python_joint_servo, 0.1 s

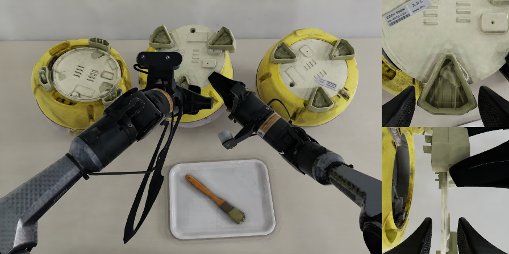R joints 24 95 -44 -28 -53 -87, 391 -36 269, 71 71 4, -23 18 96, 25. L joints -44 92 -82 19 47 -43, 362 39 266, 61 -23 -76, -18 -97 15, 60. Camera -3 -11 863, 44 4 -90, 2 -100 -4
right.servo_j([0.414, 1.665, -0.771, -0.496, -0.928, -1.518])
right.gripper.move(0.025)
left.servo_j([-0.759, 1.605, -1.430, 0.330, 0.820, -0.756])
left.gripper.move(0.060)

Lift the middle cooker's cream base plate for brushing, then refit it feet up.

right.servo_j([0.365, 1.600, -0.683, -0.520, -0.979, -1.412])
right.gripper.move(0.026)
left.servo_j([-0.728, 1.612, -1.433, 0.286, 0.821, -0.668])
left.gripper.move(0.019)
